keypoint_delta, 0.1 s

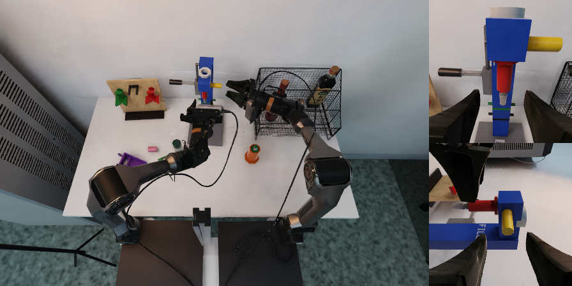R 65 620 526, -91 2 42, -2 -100 -1, 46. L -28 672 503, 6 16 99, 100 0 -6, 49. Camera 965, 2 89 46, 100 -2 0

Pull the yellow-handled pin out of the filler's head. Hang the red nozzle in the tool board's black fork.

R499498499499493499501502499 L500500500504500500495500500
